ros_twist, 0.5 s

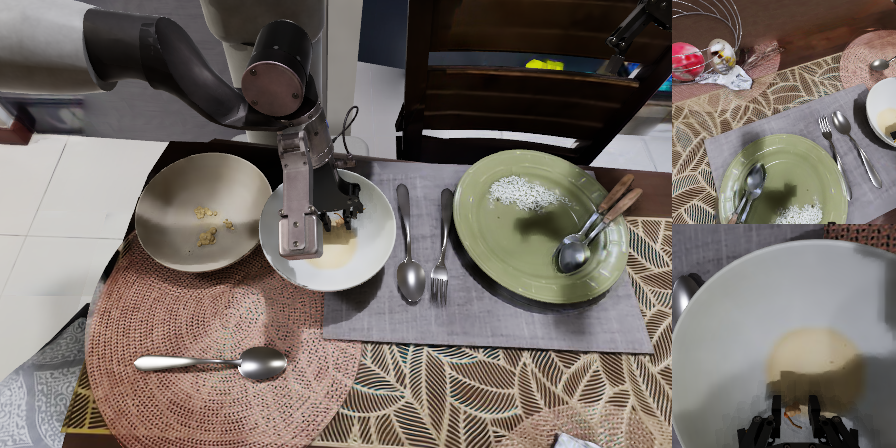R 315 109 36, 18 25 -95, -3 -97 -26, 24. L 261 434 271, 52 -23 -82, -39 -92 1, 71. Camera 585 92 552, -46 3 -89, 1 100 3

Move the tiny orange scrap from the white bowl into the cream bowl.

right_twist: {linear: {x: 0.003, y: 0.002, z: -0.002}, angular: {x: 0.01, y: -0.02, z: -0.01}}
right_gripper: {position: 0.023}
left_twist: {linear: {x: 0.000, y: 0.000, z: 0.000}, angular: {x: 0.00, y: 0.00, z: 0.00}}
left_gripper: {position: 0.071}
